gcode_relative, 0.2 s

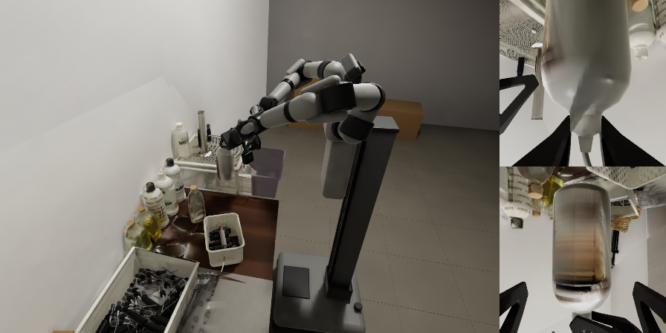R 402 34 342, 49 71 -50, -82 57 0, 89. L 440 88 390, 63 -43 -64, 56 83 0, 23. Camera 194 1086 982, 12 -82 -56, -99 -14 0

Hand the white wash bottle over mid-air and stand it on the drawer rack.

T1 G91 G1 X4.4 Y9.0 Z-6.2 A0.0 B0.0 C0.0 S89.7
T2 G91 G1 X0.0 Y0.0 Z0.0 A0.0 B0.0 C0.0 S0.0
